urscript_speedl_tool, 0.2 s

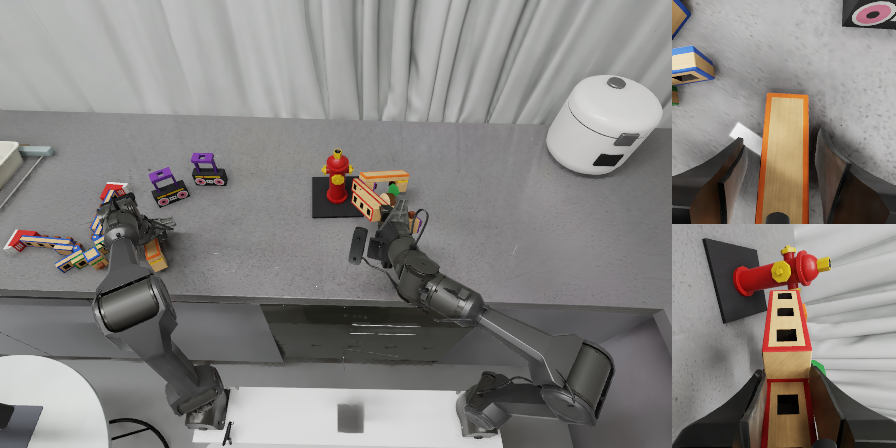R 107 679 470, -14 45 88, 12 -88 46, 31. L -469 843 511, -19 93 32, 88 2 48, 53. Camera 870, 0 83 55, 100 0 0

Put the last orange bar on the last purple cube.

speedl(in_tool([0.000, 0.000, 0.000, 0.00, 0.00, 0.00]), a=5) # right
rq_move(255) # right
speedl(in_tool([0.008, -0.001, 0.015, -0.01, 0.06, -0.01]), a=5) # left
rq_move(117) # left
